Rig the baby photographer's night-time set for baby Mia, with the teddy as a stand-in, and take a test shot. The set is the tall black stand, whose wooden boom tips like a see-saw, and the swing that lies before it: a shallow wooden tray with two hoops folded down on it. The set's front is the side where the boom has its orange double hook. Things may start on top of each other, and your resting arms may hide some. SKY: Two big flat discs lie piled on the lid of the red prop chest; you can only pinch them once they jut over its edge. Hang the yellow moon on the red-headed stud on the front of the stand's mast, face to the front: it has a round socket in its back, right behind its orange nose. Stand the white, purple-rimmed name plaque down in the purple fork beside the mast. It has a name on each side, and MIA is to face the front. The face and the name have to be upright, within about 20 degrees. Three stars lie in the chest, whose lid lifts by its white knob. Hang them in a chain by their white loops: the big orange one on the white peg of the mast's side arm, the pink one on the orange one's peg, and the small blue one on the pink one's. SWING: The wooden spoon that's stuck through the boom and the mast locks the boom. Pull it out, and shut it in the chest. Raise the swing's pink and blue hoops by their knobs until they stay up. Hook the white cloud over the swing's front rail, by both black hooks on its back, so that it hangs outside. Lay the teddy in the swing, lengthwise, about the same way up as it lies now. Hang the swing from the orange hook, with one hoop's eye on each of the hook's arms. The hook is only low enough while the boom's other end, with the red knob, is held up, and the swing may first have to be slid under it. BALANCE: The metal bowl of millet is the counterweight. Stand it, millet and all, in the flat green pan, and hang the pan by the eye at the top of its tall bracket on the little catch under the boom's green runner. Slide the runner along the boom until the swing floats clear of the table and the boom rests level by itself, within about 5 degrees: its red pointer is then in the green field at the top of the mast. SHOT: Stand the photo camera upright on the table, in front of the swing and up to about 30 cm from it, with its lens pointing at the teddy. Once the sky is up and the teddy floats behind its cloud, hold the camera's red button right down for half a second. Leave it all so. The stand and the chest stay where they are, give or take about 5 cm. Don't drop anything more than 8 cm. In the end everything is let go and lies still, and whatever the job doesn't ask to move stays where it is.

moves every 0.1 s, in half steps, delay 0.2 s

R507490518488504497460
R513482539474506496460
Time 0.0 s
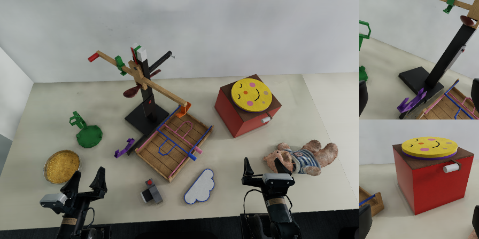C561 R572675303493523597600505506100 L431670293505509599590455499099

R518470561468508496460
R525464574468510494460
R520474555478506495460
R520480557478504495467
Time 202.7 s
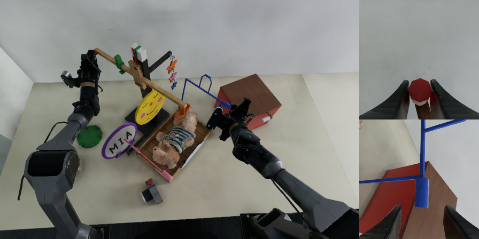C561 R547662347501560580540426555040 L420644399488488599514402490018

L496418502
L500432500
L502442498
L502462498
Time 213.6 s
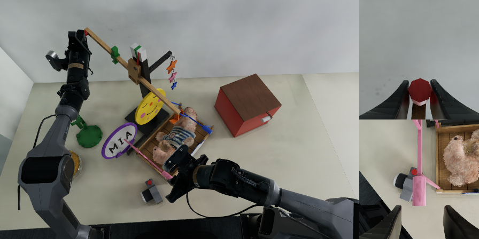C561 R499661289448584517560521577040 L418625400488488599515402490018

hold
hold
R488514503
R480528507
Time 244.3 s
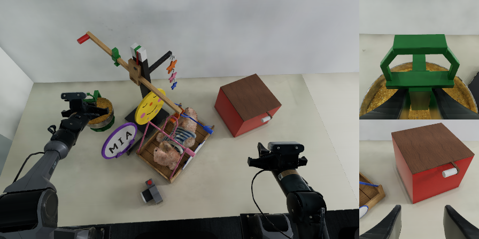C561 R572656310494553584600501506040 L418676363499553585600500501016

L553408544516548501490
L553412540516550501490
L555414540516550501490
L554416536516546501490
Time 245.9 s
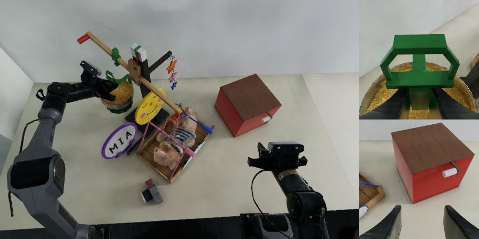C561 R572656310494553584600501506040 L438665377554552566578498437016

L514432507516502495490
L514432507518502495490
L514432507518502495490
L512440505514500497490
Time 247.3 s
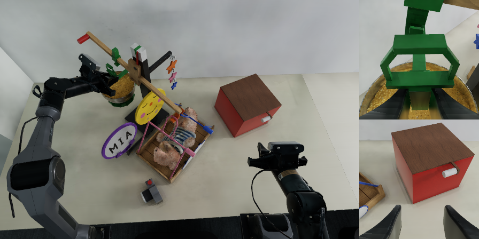C561 R572656310494553584600501506040 L440657378557546568576501435016

L505510514
L497510510
L493510508
L493508508
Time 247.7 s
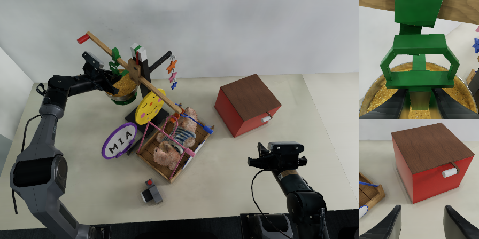C561 R572656310494553584600501506040 L443656380558545568575502434016

L493508508
L493508508
L494508506
L496504504
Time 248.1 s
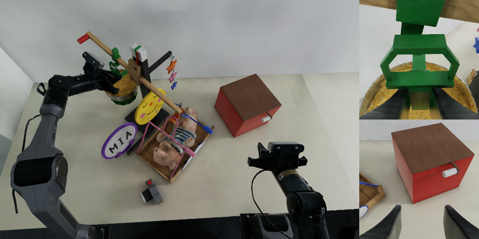C561 R572656310494553584600501506040 L443657380558546568576502435016

L502502506
L507498511
L509498511
L511498511
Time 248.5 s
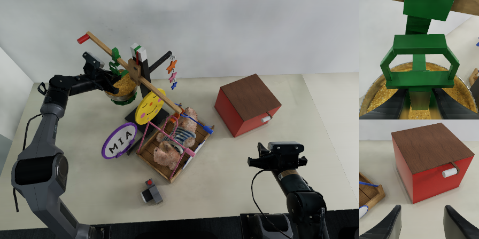C561 R572656310494553584600501506040 L442657381557546568576502435016

L513498511
L511498511
L508498507
L504500504
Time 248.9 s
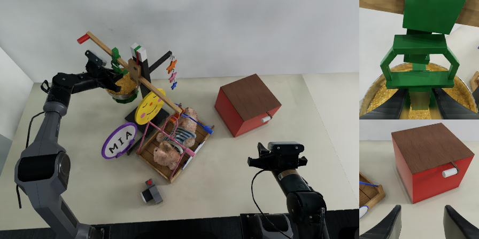C561 R572656310494553584600501506040 L444657383557546568576502435016

L500498502
hold
hold
hold
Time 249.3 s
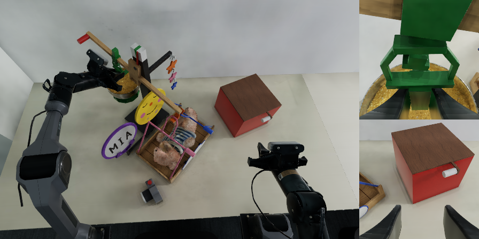C561 R572656310494553584600501506040 L445657384557546568576501435016

L506500506
L509502511
L509502511
L506502504
hold
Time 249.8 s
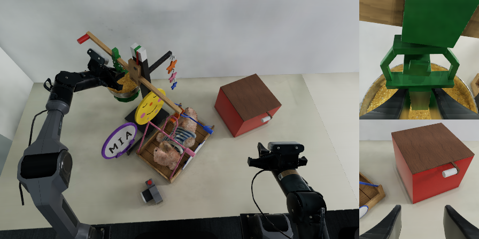C561 R572656310494553584600501506040 L445657385557546568576502435016

hold
L502508502
L500514502
L500516502
L498522502
L498528502
L498532500
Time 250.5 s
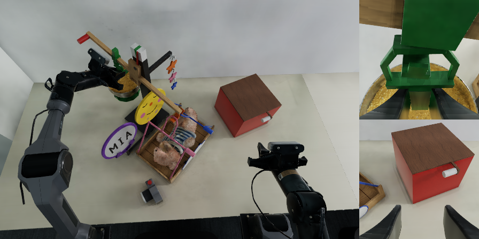C561 R572656310494553584600501506040 L445658385556546569576503435016

L498528500
L498522498
L500516498
L500516498
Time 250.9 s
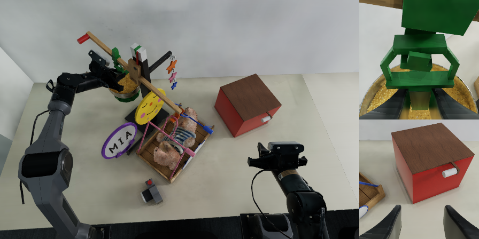C561 R572656310494553584600501506040 L445659385556546569576503436016

L500516498
L498516498
L498516498
L498516498
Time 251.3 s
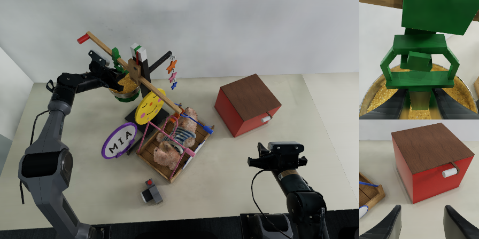C561 R572656310494553584600501506040 L445660385557545569576503435016

L498514498
L498512500
L498512500
L498510500
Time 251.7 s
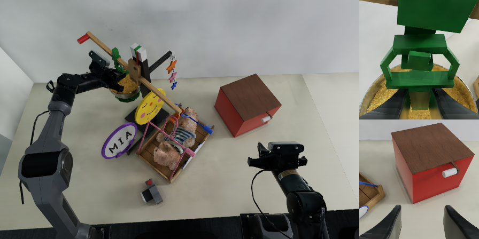C561 R572656310494553584600501506040 L445660385557545569576503435016

L498510500498500502523
L498510500498500502523
L498508500498500502517
L504508496
L504508496
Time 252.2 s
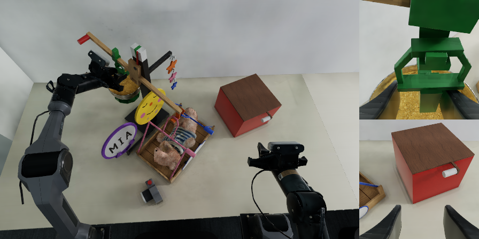C561 R572656310494553584600501506040 L445660386556545570577503436037

L502506496
L504506496
L489494477
L475480460
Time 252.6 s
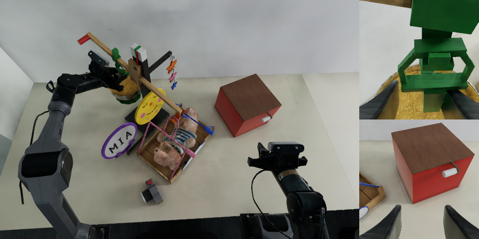C561 R572656310494553584600501506040 L445660386556545570577503436037

L464464445502504500500
L452454441
L450436439516504499500
L452422437526506496500
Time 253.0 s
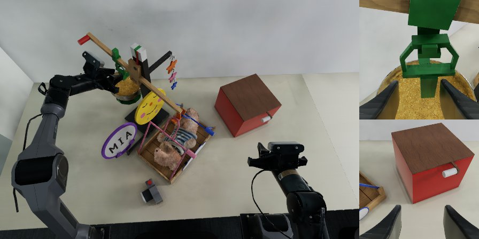C561 R572656310494553584600501506040 L441656380556545570577503436037

L483404461539506493500
L513390485547506489500
L539400511545506489500
L550414525541506489500
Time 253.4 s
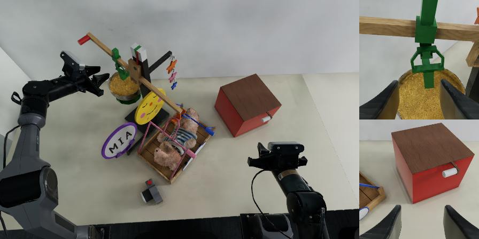C561 R572656310494553584600501506040 L434642373558532575576511436037

L537448522526502494500
L517474515514500497500
L501496510
L497502508
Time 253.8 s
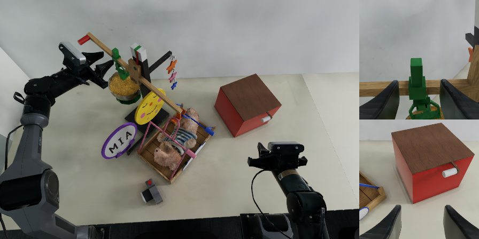C561 R572656310494553584600501506040 L441630375562514577574521436037

L499504508
L497502508
L500502506
hold
hold
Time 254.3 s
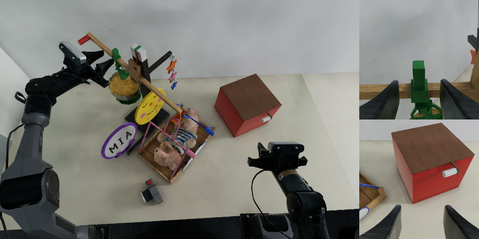C561 R572656310494553584600501506040 L441630376562513578575521437037

hold
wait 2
L509502513
L517504521
L520506525498500498500
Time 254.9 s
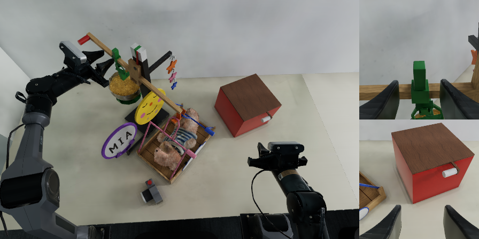C561 R572656310494553584600501506040 L442630376562513578575521437037

L515508519
L511506515
L509506515
L509506515
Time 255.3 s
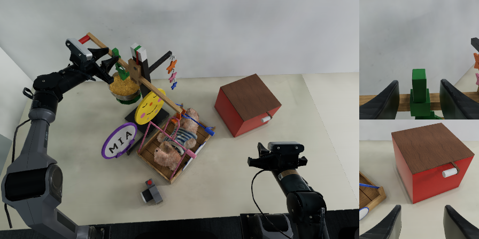C561 R572656310494553584600501506040 L445630380562512578575521437037

L509506515
L509508513
L509508513
L507506509
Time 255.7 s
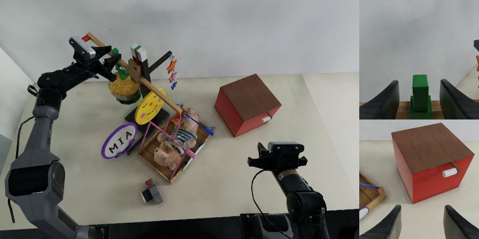C561 R572656310494553584600501506040 L446631382562511578575520437037

L504504506
L500504502
hold
L498504500
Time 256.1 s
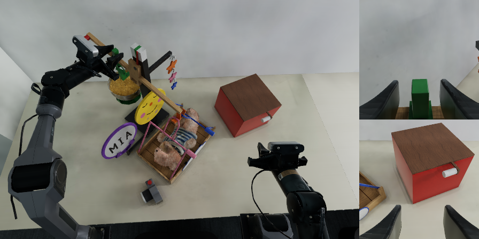C561 R572656310494553584600501506040 L448631384562512578575520437037

L498504500
hold
L500502500498498500463
L500500500498498500463
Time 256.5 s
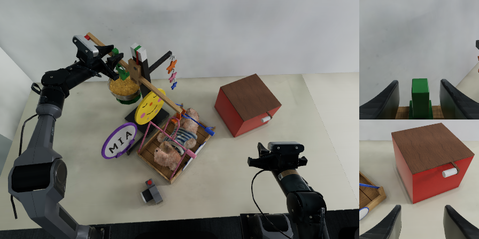C561 R572656310494553584600501506040 L448631384562512578575520437037

L500500500500500498478
L500500498500500498487
L500500498500500500487
L500500498500500500487
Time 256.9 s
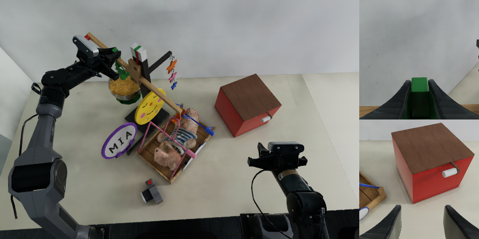C561 R572656310494553584600501506040 L448632384562513578575520437014

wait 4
L492502505498500496490
L483504513494500494490
L477506518493500491490
L472506524491500487490
L468510526489500485490
L468514526487500485490
L470514526489500485490
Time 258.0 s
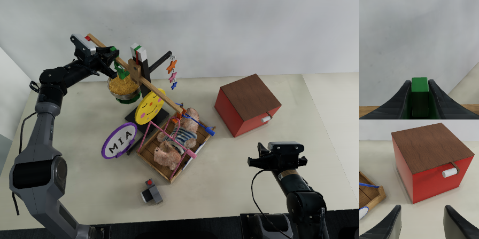C561 R572656310494553584600501506040 L445632386562513577575517436014

L472512522491498487490
L477512518491500489490
L479512517493500489490
L481510517493500489490
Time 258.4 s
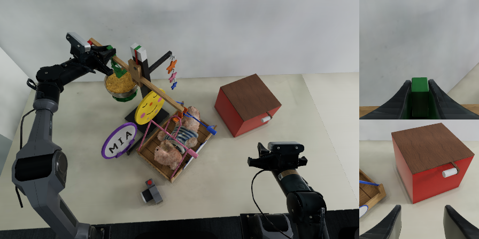C561 R572656310494553584600501506040 L442633389563513577576510436014

L481510517493500491490
L481510515495500492490
L487506511496500494490
L491504507
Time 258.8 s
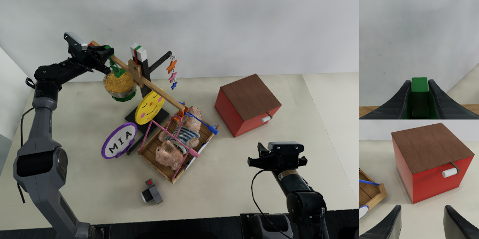C561 R572656310494553584600501506040 L440635391563513576576505436014

L494504506
L494502506
L494502506
L494502504
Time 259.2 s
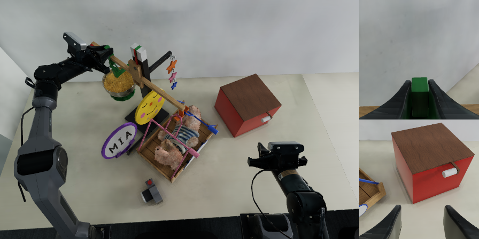C561 R572656310494553584600501506040 L439635391564513576576503436014

hold
hold
L498498500500500500527
L500498500500500500527
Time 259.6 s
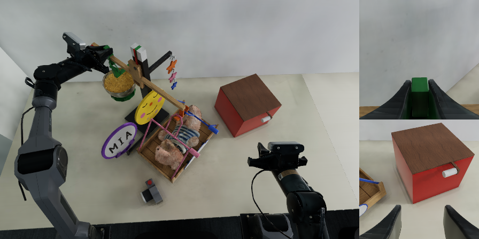C561 R572656310494553584600501506040 L439636392564513576576502436014

L500498500500500500520
hold
L500496498
hold
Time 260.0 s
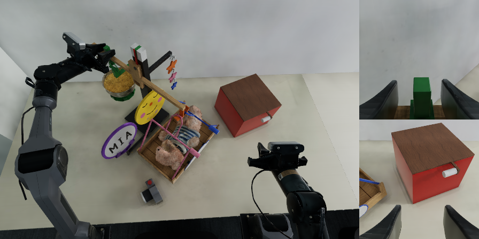C561 R572656310494553584600501506040 L438636392564513576576501436040

hold
hold
hold
hold
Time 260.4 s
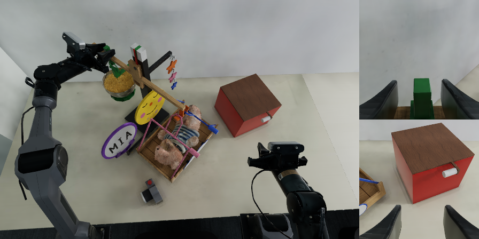C561 R572656310494553584600501506040 L438636392564512576577501436040

hold
hold
hold
hold
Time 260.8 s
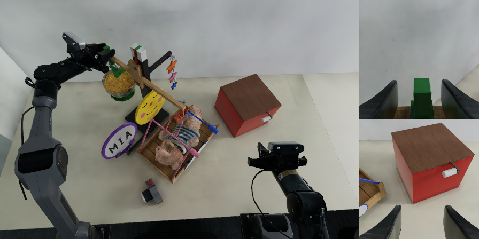C561 R572656310494553584600501506040 L438636392564512576577501436040

hold
hold
hold
hold
hold
